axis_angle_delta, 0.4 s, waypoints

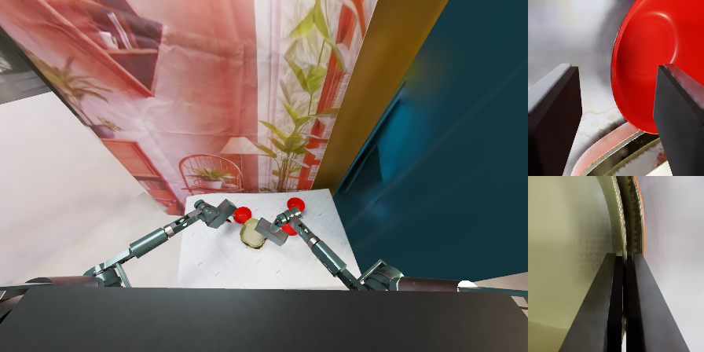R 446 -3 70, 11 21 -97, -45 -86 -24, 1. L 548 192 88, 25 -30 -92, 59 -70 39, 31. Base. Camera 109 1 949, 66 1 -75, 1 -100 0

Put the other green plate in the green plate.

right position: -0.5 -0.1 -2.1; rotation: -0.15 0.74 -0.66 0.7; gripper: 0.0
left position: 0.0 0.0 0.0; rotation: -0.69 0.33 0.65 0.6; gripper: 3.0
